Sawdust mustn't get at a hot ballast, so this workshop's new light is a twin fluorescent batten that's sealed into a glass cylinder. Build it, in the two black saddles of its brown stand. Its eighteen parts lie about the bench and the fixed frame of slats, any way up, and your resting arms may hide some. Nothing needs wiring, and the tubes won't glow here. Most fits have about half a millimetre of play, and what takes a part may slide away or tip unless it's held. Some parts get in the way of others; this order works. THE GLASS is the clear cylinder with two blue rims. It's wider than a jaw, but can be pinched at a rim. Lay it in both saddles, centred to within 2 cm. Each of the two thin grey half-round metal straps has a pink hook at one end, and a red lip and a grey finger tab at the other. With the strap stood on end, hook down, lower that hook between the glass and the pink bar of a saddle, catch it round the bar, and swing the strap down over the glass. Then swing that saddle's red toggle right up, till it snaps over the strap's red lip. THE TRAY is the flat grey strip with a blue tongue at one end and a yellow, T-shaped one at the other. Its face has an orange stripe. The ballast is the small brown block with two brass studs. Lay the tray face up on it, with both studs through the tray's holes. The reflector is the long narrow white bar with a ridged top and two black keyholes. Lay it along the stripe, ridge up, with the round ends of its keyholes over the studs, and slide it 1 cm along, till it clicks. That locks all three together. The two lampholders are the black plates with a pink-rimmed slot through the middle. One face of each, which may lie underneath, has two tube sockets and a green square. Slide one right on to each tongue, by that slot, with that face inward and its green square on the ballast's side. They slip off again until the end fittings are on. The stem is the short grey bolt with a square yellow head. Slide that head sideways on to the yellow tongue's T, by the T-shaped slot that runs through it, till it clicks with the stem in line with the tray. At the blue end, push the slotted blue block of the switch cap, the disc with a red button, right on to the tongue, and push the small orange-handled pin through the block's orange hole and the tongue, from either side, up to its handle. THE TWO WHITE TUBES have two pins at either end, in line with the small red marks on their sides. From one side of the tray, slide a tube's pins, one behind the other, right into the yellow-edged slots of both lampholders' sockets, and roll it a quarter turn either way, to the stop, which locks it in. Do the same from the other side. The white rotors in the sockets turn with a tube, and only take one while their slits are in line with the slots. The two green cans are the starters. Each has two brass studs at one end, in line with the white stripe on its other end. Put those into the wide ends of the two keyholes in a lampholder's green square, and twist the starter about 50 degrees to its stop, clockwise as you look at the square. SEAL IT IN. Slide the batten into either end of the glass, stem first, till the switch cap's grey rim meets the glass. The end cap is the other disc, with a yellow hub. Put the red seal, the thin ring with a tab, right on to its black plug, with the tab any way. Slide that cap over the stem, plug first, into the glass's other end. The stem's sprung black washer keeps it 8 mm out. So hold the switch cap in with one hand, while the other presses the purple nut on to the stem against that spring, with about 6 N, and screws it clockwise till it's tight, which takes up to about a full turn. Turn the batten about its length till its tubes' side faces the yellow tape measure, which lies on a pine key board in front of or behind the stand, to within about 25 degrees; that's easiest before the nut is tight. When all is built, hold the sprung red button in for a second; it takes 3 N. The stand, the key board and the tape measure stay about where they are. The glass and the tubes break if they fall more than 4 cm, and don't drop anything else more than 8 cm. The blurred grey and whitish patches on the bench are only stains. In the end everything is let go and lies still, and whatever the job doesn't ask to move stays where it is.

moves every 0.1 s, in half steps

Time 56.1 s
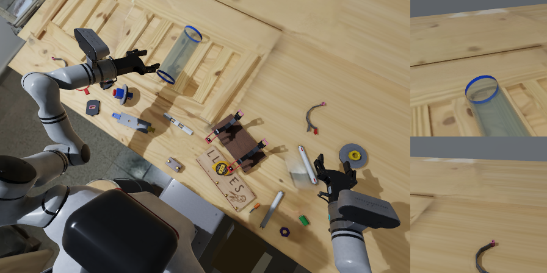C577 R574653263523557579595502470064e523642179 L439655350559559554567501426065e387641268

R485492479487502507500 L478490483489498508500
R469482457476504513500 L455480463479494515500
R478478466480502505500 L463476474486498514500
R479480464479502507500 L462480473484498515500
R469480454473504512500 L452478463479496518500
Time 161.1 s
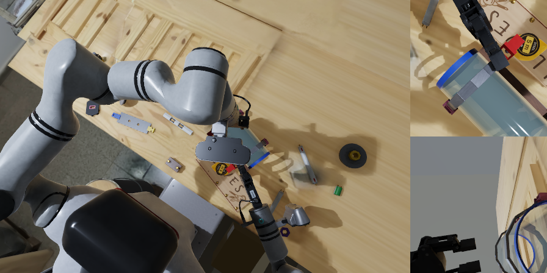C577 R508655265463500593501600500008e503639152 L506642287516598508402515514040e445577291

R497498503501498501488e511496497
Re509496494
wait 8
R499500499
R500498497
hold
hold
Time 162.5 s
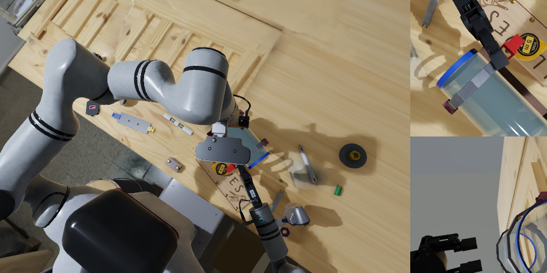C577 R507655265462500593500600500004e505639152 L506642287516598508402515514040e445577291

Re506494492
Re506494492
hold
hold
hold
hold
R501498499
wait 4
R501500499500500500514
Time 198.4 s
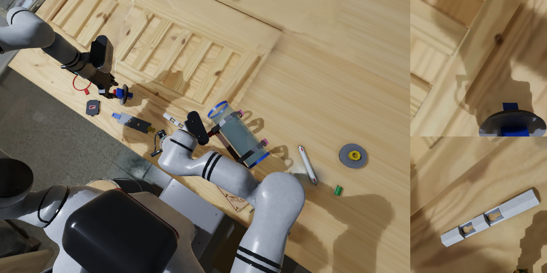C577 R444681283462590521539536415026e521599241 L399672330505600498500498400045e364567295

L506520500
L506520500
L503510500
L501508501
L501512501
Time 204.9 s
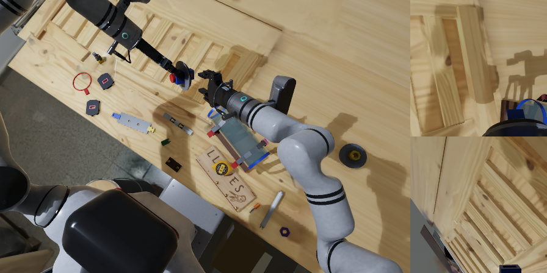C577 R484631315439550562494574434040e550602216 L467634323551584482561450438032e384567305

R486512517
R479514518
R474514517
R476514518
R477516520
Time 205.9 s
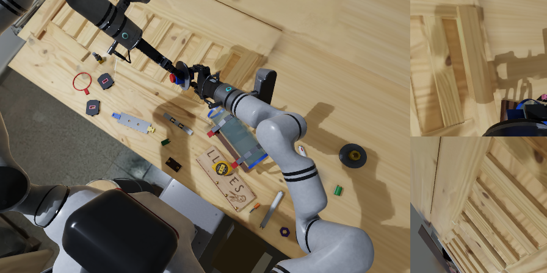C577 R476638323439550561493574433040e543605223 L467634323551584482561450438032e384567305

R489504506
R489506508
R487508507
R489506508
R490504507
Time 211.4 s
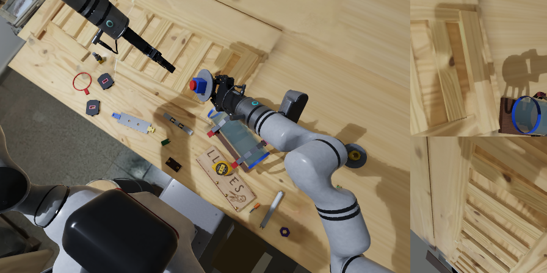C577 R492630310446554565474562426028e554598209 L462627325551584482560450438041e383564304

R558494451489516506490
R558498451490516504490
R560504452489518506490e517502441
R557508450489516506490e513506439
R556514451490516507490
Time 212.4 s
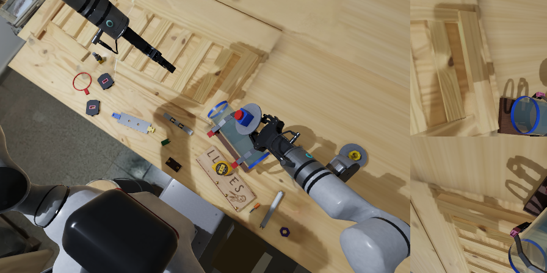C577 R519633285458559569444543429028e560596177 L462627325551584482560450438041e383564304

R550526448489518508490
R549530450490518507490
R549530450491518508490
R529518469494510506490
R527520468494512506490
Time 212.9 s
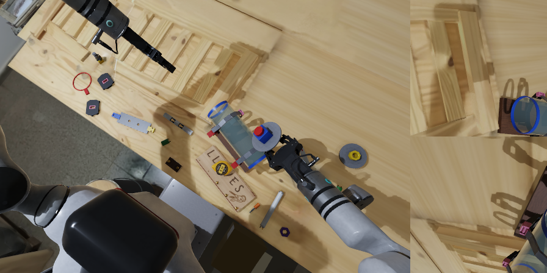C577 R530638275464561570432535435028e557596164 L462627325551584482560450438041e383564304

R537526458493516507490
R547536448490518510490
R546536449490520510490
R544540451490522510490
R541540451493520510490e473518459
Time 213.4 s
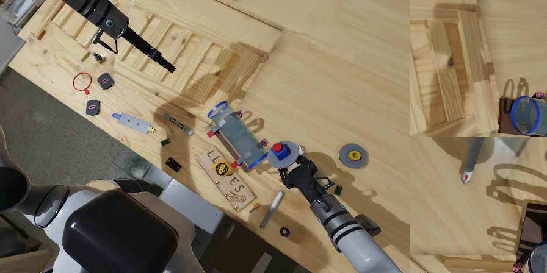C577 R541647263471564571420525446028e552597153 L462627325551584482560450438041e383564304

R539544454493522510490e472522463
R533552456491524514490
R527548462493520513490
R521554468494522511490
R516564470493524513490
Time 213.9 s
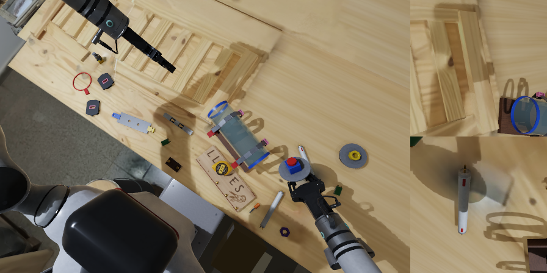C577 R549657254479565573410515460028e546601146 L462627325551584482560450438041e383564304

R509556475494520511490
R502556484496520510490
R493566490494522511490
R487564493494520511490
R489550500499514507490
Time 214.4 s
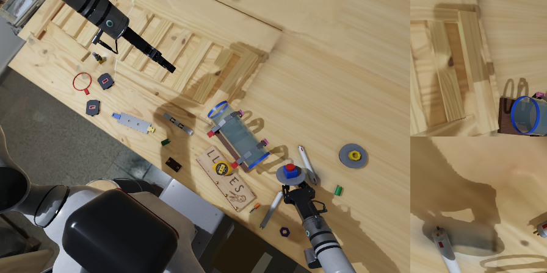C577 R549675250487568572402504479028e541608143 L462627325551584482560450438041e383564304

R487542501500510506490
R490536501499508504490
R492528500499506504490
R494520500e487520501
R494518500e487520501
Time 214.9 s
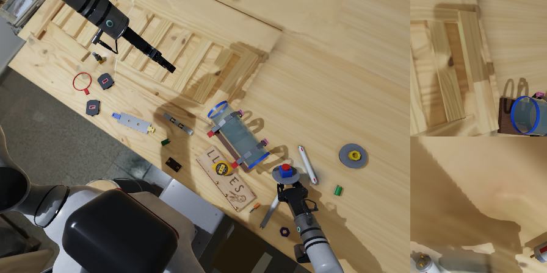C577 R548682250489568573401501484028e538613143 L462627325551584482560450438041e383564304

R497516500
R496516499
R496516499
R494516500
R496516501
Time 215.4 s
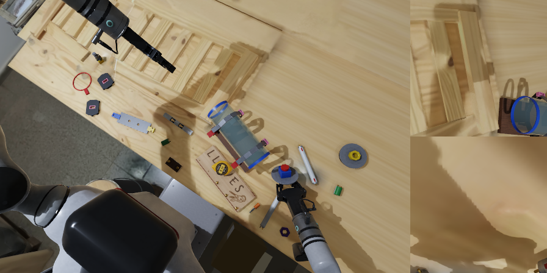C577 R548685250489568573401501485028e536615144 L462627325551584482560450438041e383564304

R496510501
R497504500
hold
R497502500
R497502500
R496502501
R496500501
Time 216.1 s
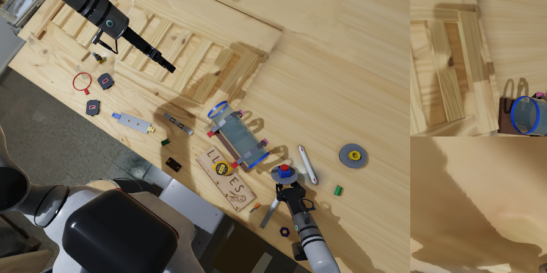C577 R548686250489568573401500485028e536616144 L462627325551584482560450438041e383564304

R497500500
R496502499
R496502499
R496502499
R497502500
hold
R497502500
R497502500
R496502499
R496500499
R497500500
hold
R497502500
R497504500
R497506500
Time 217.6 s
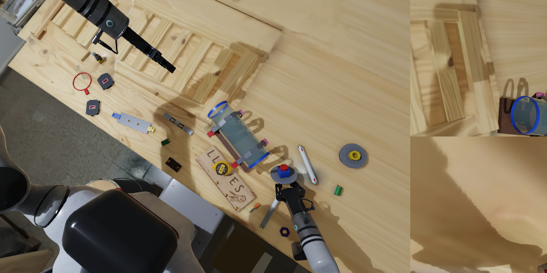C577 R548686250489568573401500485028e536616144 L462627325551584482560450438041e383564304

R497506500
R497508500
R497508500
R500500500
R500500500500500500490
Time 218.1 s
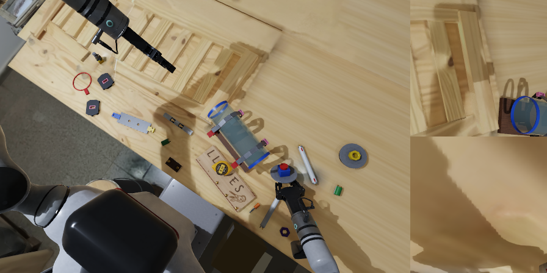C577 R548686251489567573401500485028e536616144 L462627325551584482560450438041e383564304

hold
hold
hold
R500502500500500500514
R500500500500500500510
R499500499500500500507
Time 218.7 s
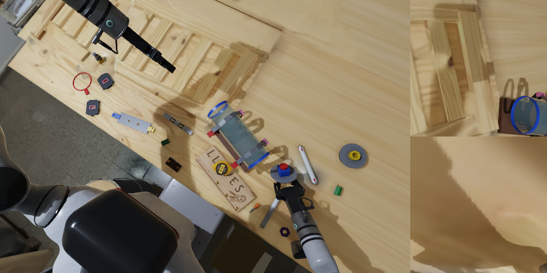C577 R548686251489567573401500485036e536617144 L462627325551584482560450438041e383564304

R499500499
hold
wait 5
R503494494 L474516505496488507524
R503490489 L450534509491478514524
R502494487 L456530510493482513515
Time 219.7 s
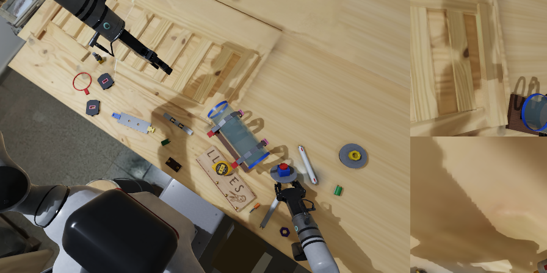C577 R548685250489567574401500485036e535616143 L457630326548586483569451446063e380564303

R502494487 L456528510493482513500
R503488486 L446536511491478514500
R503492489 L453532509494482511500
R502494487 L456530510496482513500
R502490484 L446536511494476514500
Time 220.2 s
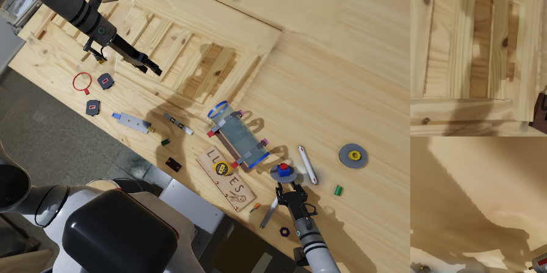C577 R548683247489567574401500485036e535614141 L445638328541590486582457463064e377564301

R502492487 L456530510494482511500
R502492487 L455528511496482513500
R503490486 L446534511494476514500
R503492489 L453530509497482511500
R502492487 L456530510497482511500e484510496
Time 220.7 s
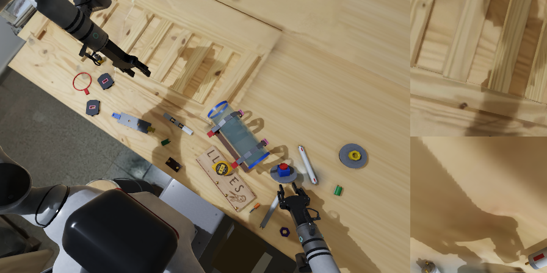C577 R549680245489567574401501485036e534611139 L434645331534593489591465480064e373563299

R502490484 L446536511494476514500e484512496
R502494487 L455532505496482513500
R500492489 L456530507497480511500
R503488486 L446536511497474511500
R502492487 L452530508497482511500
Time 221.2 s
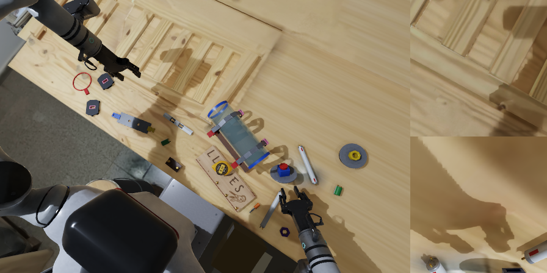C577 R549677242489567574401501485036e533609137 L421653333526596491597474501064e370565298

R500500494 L456528507498482510500
R500500497 L449536511498474513500
L452530508498480513500
L458528508498482510500
L448536509500474511500
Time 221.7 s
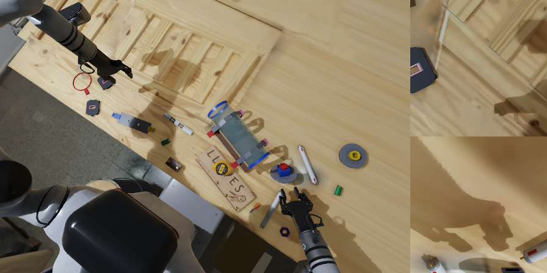C577 R549677241489567574401500485036e533609136 L412659335519598494597482518064e369565298

L453530507500480511500
L456528507498482510500e490516498
L448536512500474511500e489520500
L453532504498482510500
L460528505500484508500
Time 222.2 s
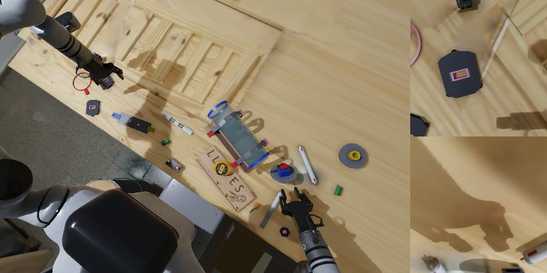C577 R549677241489567573401500485036e533609136 L399668337510599496593492537064e367568297

L456530510503478509500
L453530507501480510500
L475518503500490506500
L482514504501492504500
L479516504501490504500
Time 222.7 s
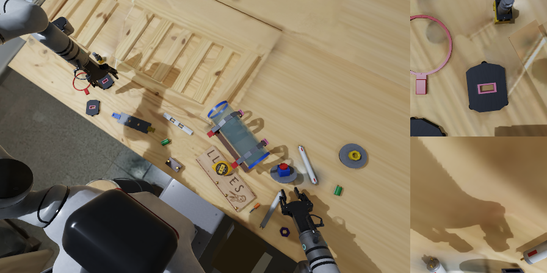C577 R549677241489567573401500485036e533609136 L391673340505600499586497551064e366570297

L476516501500490506500
L482514501501492504500
L486512503500494503500
L486510500500494503500
L486510500500494503500
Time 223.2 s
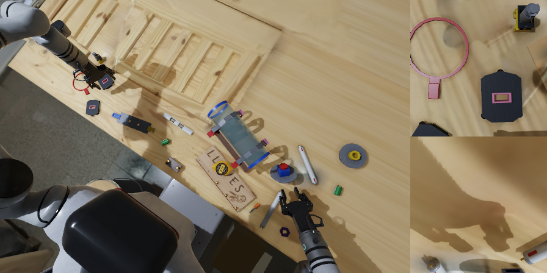C577 R549677241489567573401500485036e533609136 L387676340502600500582499557064e366571297

L486510500500496503500
L487510501500494503500
L492506500
L497504500
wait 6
L480512520
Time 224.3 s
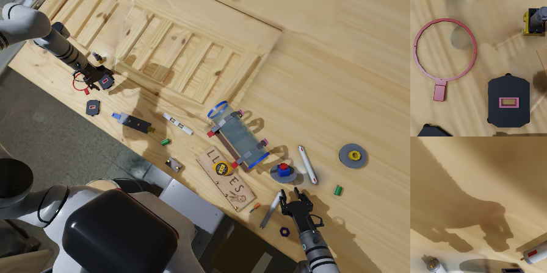C577 R549677241489567573401500485036e533609136 L384677342500600500581500559064e366572298

L466522536
L479518521
L490518513
L486518520501502499500
L487518518
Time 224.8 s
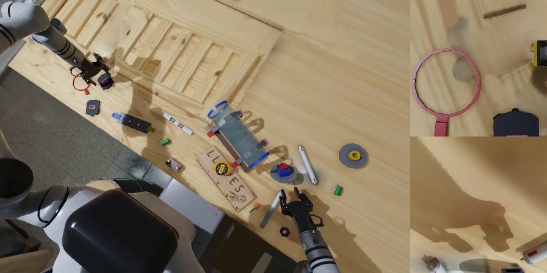C577 R549677241489567573401500485036e533609136 L378682348500600501581500559064e368579300

L493520510
L499522504
L501520501
L500512500
L500510500
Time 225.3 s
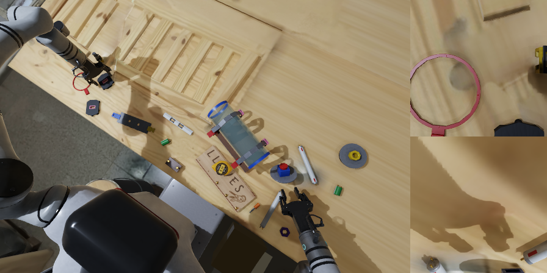C577 R549677241489567573401500485036e533609136 L376686350500600501581499559064e370584301

L500512500
L499514499
L499514499
L499512499
L501506499499500499460
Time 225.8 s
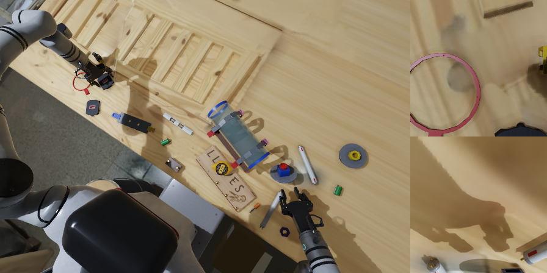C577 R549677241489567573401500485036e533609136 L376689350500600501581499559058e370586301

L499502499500500500460
L501500499500500500460
L501500499500500500460
L500500500500500500460
hold
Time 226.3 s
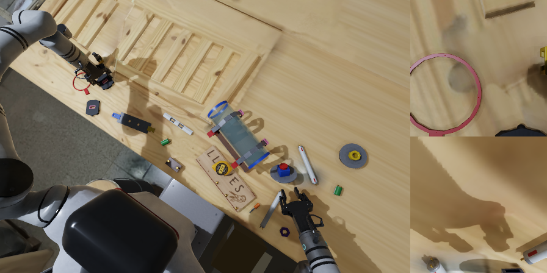C577 R549677241489567573401500485036e533609136 L376689350500600501581499559053e370585301

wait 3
L503476497
L504454496499502499490
L523454483500512500490
L547466468500522500490
L544476468500522500490
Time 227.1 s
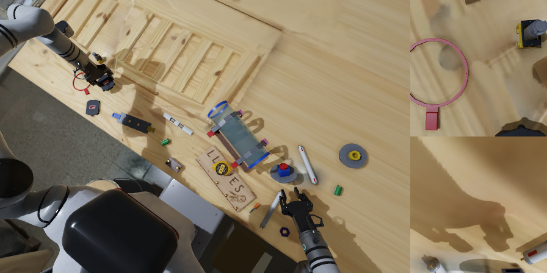C577 R549677241489567573401500485036e533609136 L383681344501600500586500550053e368577300

L538482471503518500490
L547486462503518500490
L553488459500518500490
L533490476501512501490
L537494475501512501490
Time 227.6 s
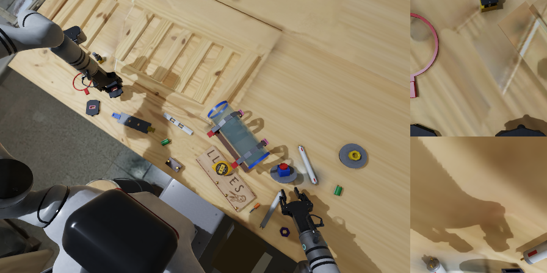C577 R549677241489567573401500485036e533609136 L394679336500600500592500538053e367571298

L546494464501514501490
L560494458501516499490e503496500
L534494475501510499490e500502500
L533498471500510500490
L543498461499512501490
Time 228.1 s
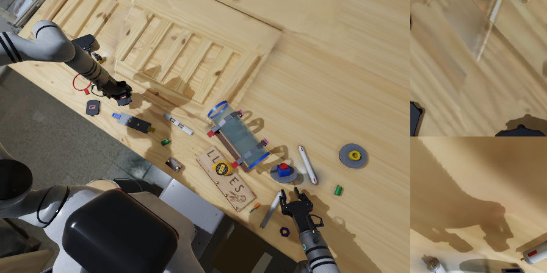C577 R549677241489567573401500485036e533609136 L404678328500600501595500530053e368570298

L561496457500518500490
L537498472500512500490
L538498471500512500490
L547498462500512500490
L563498452499516499490
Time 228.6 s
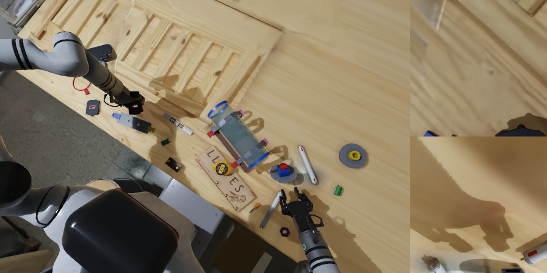C577 R549677241489567573401500485036e533609136 L416678318501600501598499519053e373570301

L536500471500510500490
L538500471500512500490
L547500462501512501490
L561498451500516500490e538524519
L537500469500512500490e523520512
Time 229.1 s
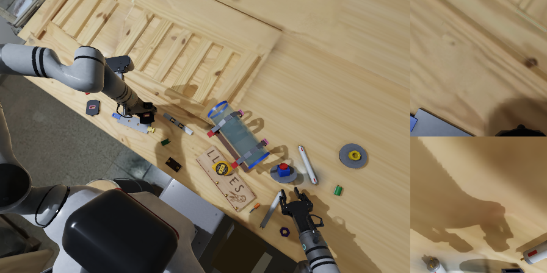C577 R549677241489567573401500485036e533609136 L429677308501600501600499509053e382573305

L538502468499512499490
L547502462500514500490
L560500452500518500490
L538500468500512500490
L538502468500512500490
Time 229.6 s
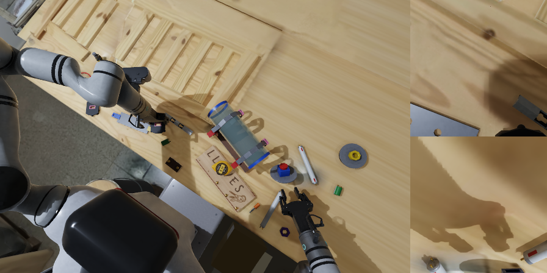C577 R549677241489567573401500485036e533609136 L440678299501600501600499499053e392577308

L547504462500514500490
L560504452500518500490
L537502469500512500490
L538504468500514500490e542524500
L547508462500518500490e557530498
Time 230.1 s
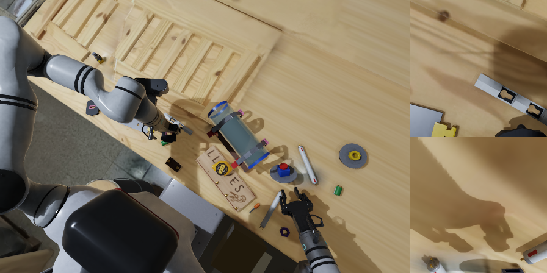C577 R549677241489567573401500485036e533609136 L452679290501600501599500487053e404581309

L556510454499520499490
L537508469500514500490
L526514478500514500490
L521518482501512501490
L521518482500510500490
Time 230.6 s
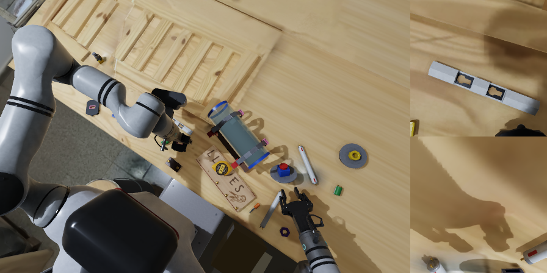C577 R549677241489567573401500485036e533609136 L460682284501600500597499475053e415585308

L519514485501510499490
L510508493
L503508497
L501512501
L500514500
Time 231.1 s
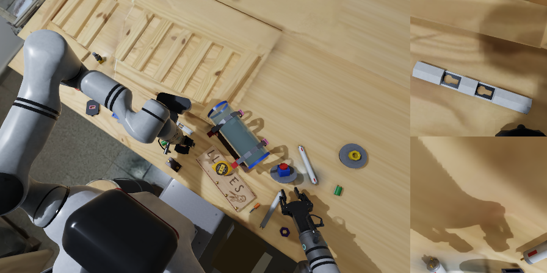C577 R549677241489567573401500485036e533609136 L462686282501600501596499471053e418588307

L501514499
L499514499
L499514499
L500508500
hold
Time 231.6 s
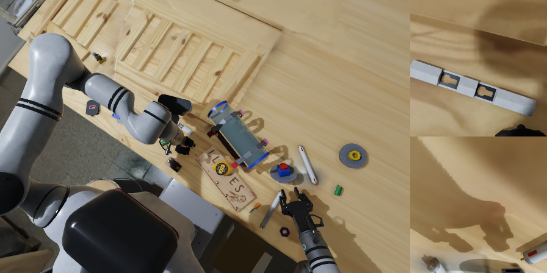C577 R549677241489567573401500485036e533609136 L462688282501600501596499471053e418590307

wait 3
L501502499
L501504499
L500506500
L500506500
L500500500
hold
L500498500
L500496500
hold
hold
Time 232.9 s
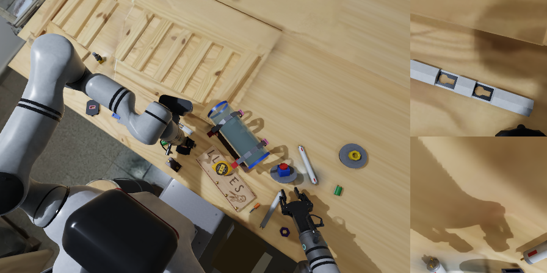C577 R549677241489567573401500485036e533609136 L463689282501600501596499471053e419590306

L497498500500500500514
L497498500500500500511
L500500500500500500509
hold
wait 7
L499478499
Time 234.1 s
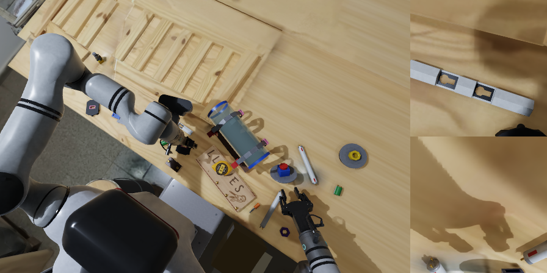C577 R549677241489567573401500485036e533609136 L463689282501600501596499471062e418590306

L499456499
L492446486497508503500
L483448472493514507500
L475448455487520510500
L469446446484524510500
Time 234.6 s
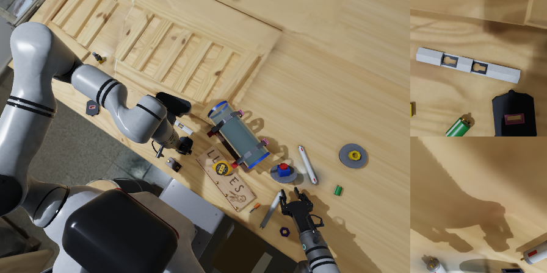C577 R549677241489567573401500485036e533609136 L459675274496600493591501460062e419582307

L468446442482524510500
L469448443482524510500e506494497
L469450443482524510500e509498497
L468450439482524510500
L482470464490514504500
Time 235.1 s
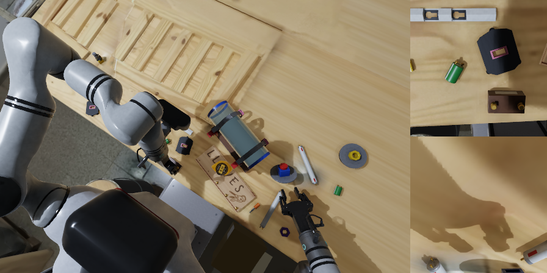C577 R549677241489567573401500485036e533609136 L451662259485597479581500441062e420580306

L494492491
hold
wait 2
L501528507
L507558516
L506544509
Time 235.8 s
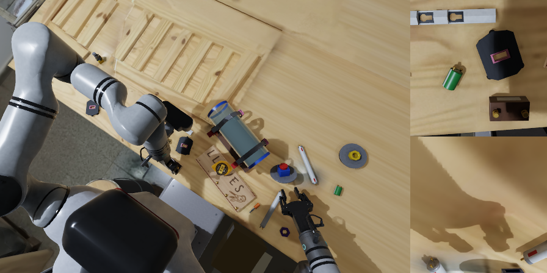C577 R549677241489567573401500485036e533609136 L452668261485597480580500440062e420583306

L507542507
L510554513
L506542509
L504536501
L503540503
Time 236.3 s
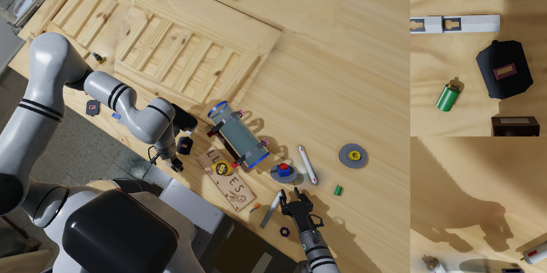C577 R549677241489567573401500485036e533609136 L453679263485597479580499440062e421590306

L501530501497498500500
L501524499e496526499
L500524497
L497522494
L499514499
